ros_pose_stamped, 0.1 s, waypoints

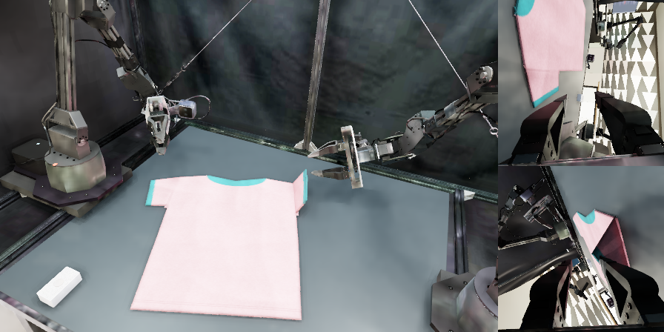R 252 -68 90, -29 90 -32, -23 -39 -89, 38. L 138 309 100, -65 -69 -31, -22 -22 95, 38. Camera -472 -222 588, 74 34 -57, 43 -90 2
right_pose: {position: {x: 0.2524, y: -0.0681, z: 0.0898}, orientation: {x: -0.811, y: 0.013, z: 0.187, w: 0.554}}
right_gripper: {position: 0.0376}
left_pose: {position: {x: 0.1382, y: 0.3091, z: 0.1002}, orientation: {x: 0.751, y: -0.304, z: -0.214, w: 0.546}}
left_gripper: {position: 0.0376}

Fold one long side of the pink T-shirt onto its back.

right_pose: {position: {x: 0.2527, y: -0.0869, z: 0.0937}, orientation: {x: -0.837, y: 0.018, z: 0.176, w: 0.518}}
right_gripper: {position: 0.0373}
left_pose: {position: {x: 0.1472, y: 0.3147, z: 0.1112}, orientation: {x: 0.770, y: -0.324, z: -0.194, w: 0.515}}
left_gripper: {position: 0.0375}
